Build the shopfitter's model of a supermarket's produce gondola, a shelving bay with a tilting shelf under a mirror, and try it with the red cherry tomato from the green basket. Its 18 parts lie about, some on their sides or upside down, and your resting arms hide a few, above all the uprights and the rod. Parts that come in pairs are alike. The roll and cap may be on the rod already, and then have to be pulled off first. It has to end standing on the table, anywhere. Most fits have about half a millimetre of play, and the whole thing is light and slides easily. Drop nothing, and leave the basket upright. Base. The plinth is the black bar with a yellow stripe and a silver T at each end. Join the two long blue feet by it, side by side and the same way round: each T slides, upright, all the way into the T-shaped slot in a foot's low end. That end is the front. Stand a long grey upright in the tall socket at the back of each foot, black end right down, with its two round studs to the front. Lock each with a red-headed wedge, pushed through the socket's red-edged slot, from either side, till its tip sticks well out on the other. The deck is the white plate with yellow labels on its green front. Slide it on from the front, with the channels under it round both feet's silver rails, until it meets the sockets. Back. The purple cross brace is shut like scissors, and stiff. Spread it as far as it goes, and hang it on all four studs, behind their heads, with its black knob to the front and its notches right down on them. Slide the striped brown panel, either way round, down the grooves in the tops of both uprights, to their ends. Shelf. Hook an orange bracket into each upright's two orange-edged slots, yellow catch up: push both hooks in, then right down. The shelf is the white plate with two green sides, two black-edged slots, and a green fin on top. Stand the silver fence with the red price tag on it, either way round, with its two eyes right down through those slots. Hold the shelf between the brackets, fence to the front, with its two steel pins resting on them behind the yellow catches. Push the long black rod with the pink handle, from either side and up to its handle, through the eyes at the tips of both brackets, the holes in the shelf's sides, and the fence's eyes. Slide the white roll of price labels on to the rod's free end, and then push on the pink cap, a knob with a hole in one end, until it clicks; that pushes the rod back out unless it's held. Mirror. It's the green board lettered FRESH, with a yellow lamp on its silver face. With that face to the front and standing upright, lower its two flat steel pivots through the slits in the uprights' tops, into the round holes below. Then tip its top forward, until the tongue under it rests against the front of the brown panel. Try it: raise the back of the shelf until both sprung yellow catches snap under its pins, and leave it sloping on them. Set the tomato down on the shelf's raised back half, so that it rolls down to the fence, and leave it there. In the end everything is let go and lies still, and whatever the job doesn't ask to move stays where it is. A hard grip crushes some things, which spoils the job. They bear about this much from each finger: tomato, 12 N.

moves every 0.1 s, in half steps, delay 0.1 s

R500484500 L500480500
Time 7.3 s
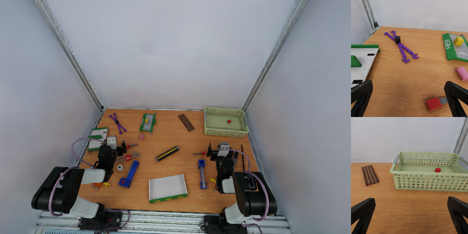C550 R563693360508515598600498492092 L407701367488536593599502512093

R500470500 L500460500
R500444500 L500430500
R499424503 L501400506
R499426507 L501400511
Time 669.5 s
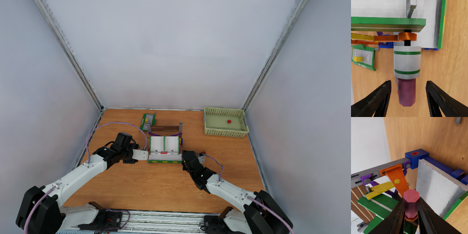C550 R510693346475554580500583444015 L446693345528584547500549413046

R494500501 L487500505503494505500
R494500501 L488500504503496505500
R496500500 L492500502
L496500500
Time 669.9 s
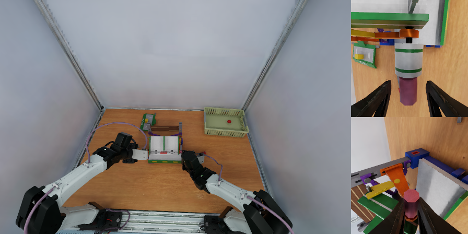C550 R510693346475554580500583444015 L445692346525584548500550413046

hold
hold
hold
hold
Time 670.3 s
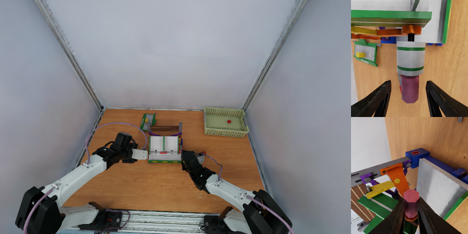C550 R510693346475554581500583445015 L445692346524584549500550414046

R500500500497502499531
R500500500497502499531
R500500500497500499528
R503486505
R503478510506504503500
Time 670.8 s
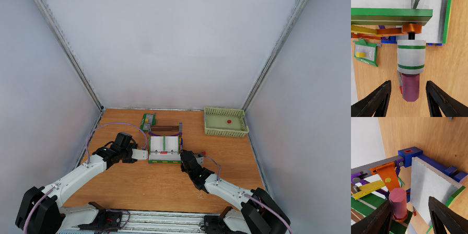C550 R509696344474557578502581441045 L445692346524584549500550414046

R506476511508504502500
R506482508505504502500
R506484508505504502500
R506486506505504502500
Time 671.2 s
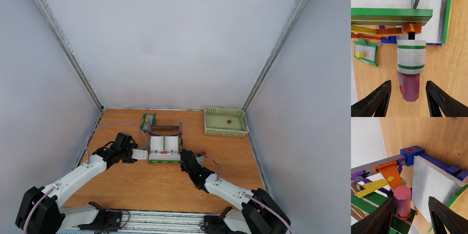C550 R508694345474556578501581442045 L445692346524584549500550414046

R505492504
R505496504
R504498503
hold
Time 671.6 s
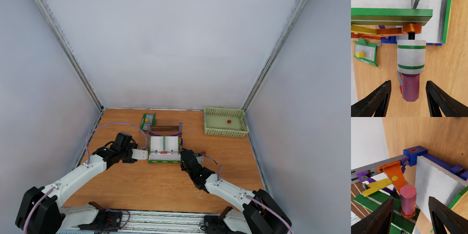C550 R509693345475555579500582443045 L445692346524584549500550414046

hold
hold
hold
hold
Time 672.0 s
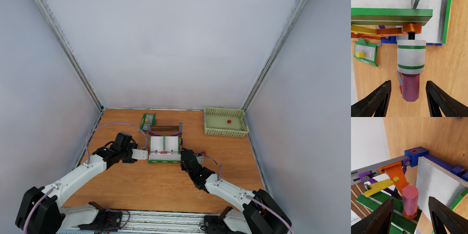C550 R509693346475554580500583444045 L445692346524584549500550414046

hold
R502504499
R502504499
R502504499
R501504497
R503498489 L497490495
R507492478 L494480489
R512486467 L490466481
R517488455 L489456474
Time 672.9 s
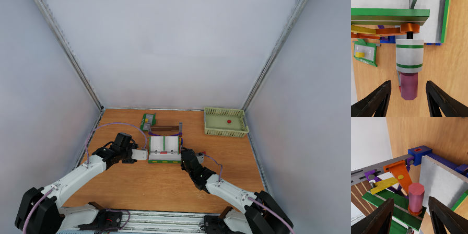C550 R509690346474552581498584446045 L444692345524584549500550413046

R517500450492498493500 L489452474
R517514448488498490500 L490452481
R521518455486500487500 L484450488502504499500
R524514460485502485500 L477450494502508499500
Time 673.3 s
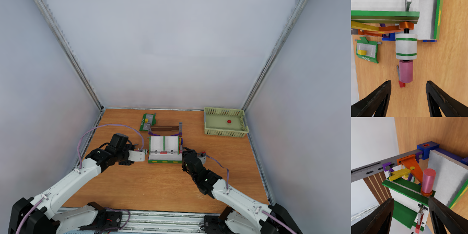C550 R510682341472548583495586448045 L442687341524584549500550413046

R535486452486504482500 L454430495508520498500
R547452443490506481500 L435408494515528499500
R567414426492506481500 L433398518525520496500
R587394413493506479500 L444400539528512494500
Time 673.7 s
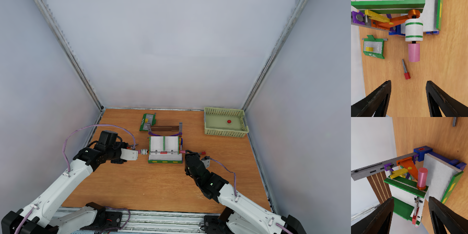C550 R514677335475551582498585447045 L434678341528581551497554416046

R601428414490502464500 L460424590528490489500
R603466422483498448500 L466444632527470483500
R583518456476482425500 L465450668531452474500
R564548484470470405500 L456442689538440466500
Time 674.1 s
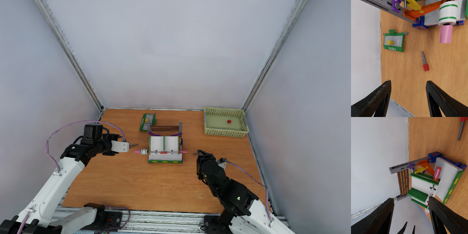C550 R528657323480550584505586450045 L427670355528574562506563422046

R550558505468456397500 L440432698545430460500
R536560512463442397500 L428412700553424456500
R529554512462430404500 L416410699558422451500
R529546512462424412500 L407412695562420446500
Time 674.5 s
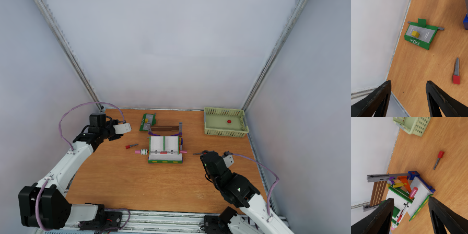C550 R537663327495566575549567444045 L420668380517560578539569438046

R527540508462418421500 L398416682565422443500
R525538509460414426500 L394414670569424438500
R524538507458410434500 L423436644562434437500
R526538506459408440500 L452456621553444438500
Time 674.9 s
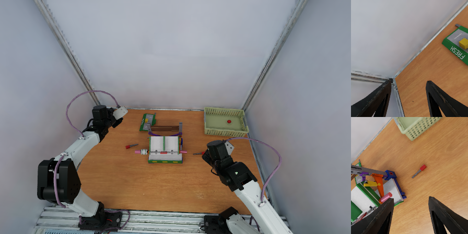C550 R543667331500577564580539454045 L410668401503544590567566466046

R527536504459406449500 L510500586534460441500
R528532501461404457500 L555532564518470445500
R528530501464402467500 L591558542507478449500
R528530501467402472500 L610574532500482450500
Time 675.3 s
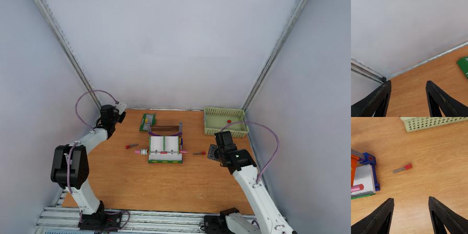C550 R551671336500588548599507486045 L414678413496538593587547485046

R524528498472406481500 L604582521496480454500
R520522496475410486500 L596586514495478457500
R508516494481424494500 L586578508495476462500
R500512491484438500500 L578570506497476465500
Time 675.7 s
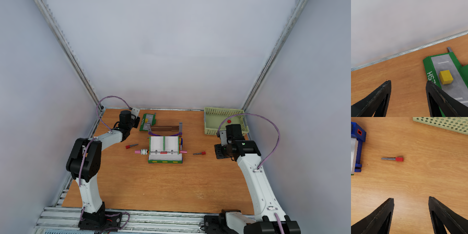C550 R559675338496592538598496521045 L432697412501548588594529484046

R488508486488456504500 L565554506500478470500
R484504486489470506500 L552542508502478474500
R482504487490482507500 L533530519507480478500
R483504489490488507500 L521522530509482484500
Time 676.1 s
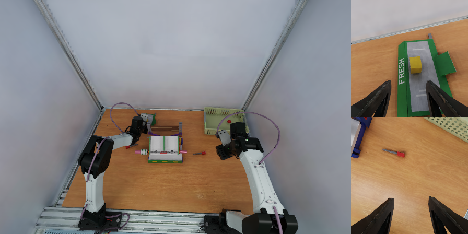C550 R559675338492593535593495535045 L442709409502554584597519486046

R485504490491492509500 L506510537512484489500
R485504490491494509500 L500500538512488493500
R486504491493496508500 L497486533513490495500
R492502493496498505500 L498476530513490495500
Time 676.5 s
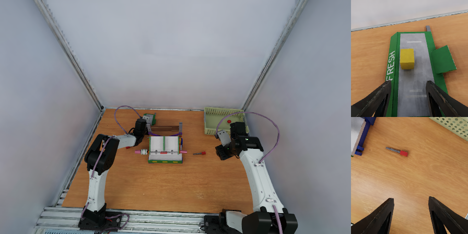C550 R558676337489594532592498539045 L444716410501555583598515489046

R495502496 L498472526513490495500
L498472526513490495500
L497476524512492498500
L496476522512492498500
